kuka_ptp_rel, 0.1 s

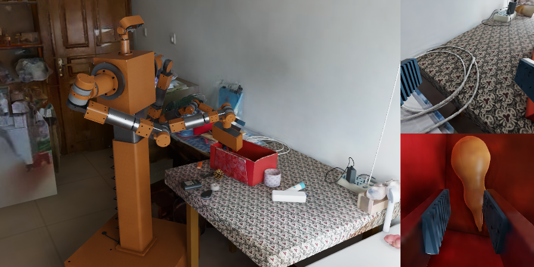R joints 151 -120 -95 -38 11 96 -36, 473 140 83, -7 37 -93, 91 -37 -21, 29. L joints -70 -87 106 -138 21 51 -17, 470 396 141, 93 1 -37, 1 -100 -2, 88. Camera 995 -1672 873, -33 88 -34, 94 35 0

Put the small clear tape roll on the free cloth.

R: PTP_REL {A1 0.33, A2 -0.02, A3 0.09, A4 -0.02, A5 0.04, A6 0.49, A7 0.05}
R: GRIP(63.2)
